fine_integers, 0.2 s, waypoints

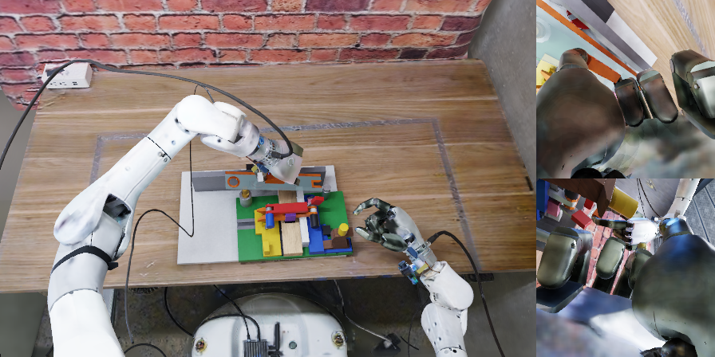R 391 -203 193, -1 87 49, -100 -1 -1, 29, tips 41 -141 240, 43 -179 240, 32 -140 150, 53 -143 142, 67 -149 120. L 540 -20 150, 27 19 -95, 3 -98 -19, 47, tips -10 139 240, -10 199 239, 4 149 142, 22 154 132, 41 162 118. Camera 0 22 1123, 48 -2 -88, -5 -100 0
39120,-20271,19303,-8296,8153,14150,2858,4113,-14099,23959,4280,-17889,23968,3157,-14032,15001,5319,-14342,14227,6699,-14919,11972,53986,-2026,15017,-29250,-3,-4036,4687,-1001,13885,24029,-1027,19908,23871,414,14907,14197,2210,15357,13239,4080,16207,11805

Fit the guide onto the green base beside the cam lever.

39122,-20278,19307,-8298,8139,14148,3066,4121,-14153,23940,4292,-17813,23940,3157,-14032,15002,5319,-14342,14227,6698,-14920,11972,53803,-2334,14068,-29340,-53,-3945,0,-998,13886,24028,-1012,19865,23866,414,14906,14198,2214,15350,13246,4077,16212,11802
